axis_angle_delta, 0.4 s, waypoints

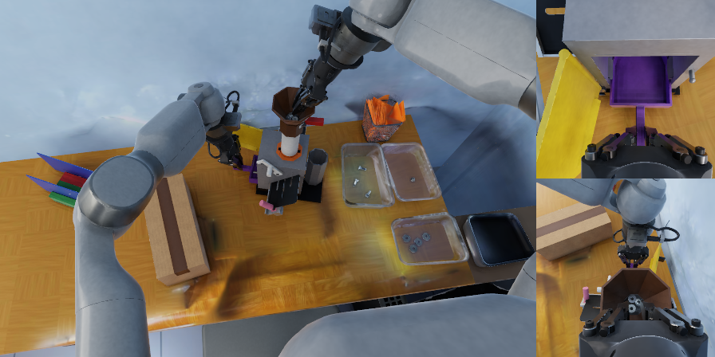R 578 -86 350, 8 36 -93, 98 -21 0, 19. L 617 49 37, -8 -27 -96, -96 28 0, 12. Camera 103 34 990, 44 -6 -90, -13 -99 0

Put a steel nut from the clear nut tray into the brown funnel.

right position: 0.0 0.0 0.0; rotation: -0.28 0.43 0.86 0.1; gripper: 1.9
left position: -0.5 -1.2 -0.1; rotation: -0.91 0.42 -0.01 0.3; gripper: 0.0
